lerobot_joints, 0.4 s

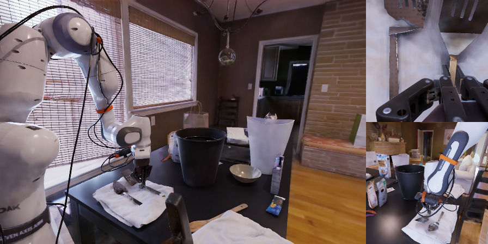R joints 31 16 -16 -147 14 162 76, 427 96 42, -3 0 -100, 96 29 -2, 12. Camera 9 -600 524, 69 69 -20, 71 -71 1
{"j1.pos": 30.9, "j2.pos": 16.3, "j3.pos": -16.0, "j4.pos": -147.4, "j5.pos": 13.8, "j6.pos": 161.8, "j7.pos": 76.3, "grip.pos": 14}

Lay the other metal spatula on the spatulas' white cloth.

{"j1.pos": 30.0, "j2.pos": 20.3, "j3.pos": -14.8, "j4.pos": -144.8, "j5.pos": 16.1, "j6.pos": 164.3, "j7.pos": 77.3, "grip.pos": 0}
